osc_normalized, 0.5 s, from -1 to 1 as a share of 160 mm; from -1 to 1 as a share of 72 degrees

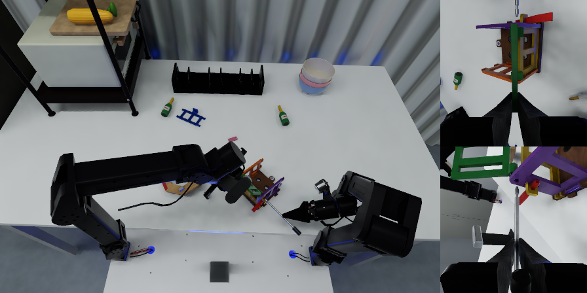R 94 -199 93, -6 93 -36, 31 -33 -89, 5. L 189 -38 167, 38 -42 -83, -55 62 -56, 6. Camera -171 4 853, 56 1 -83, 2 -100 1

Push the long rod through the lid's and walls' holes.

[0.018, 0.015, 0.010, -0.001, 0.001, 0.002, 1.00, 0.000, -0.004, -0.023, 0.000, 0.000, 0.000, 1.00]
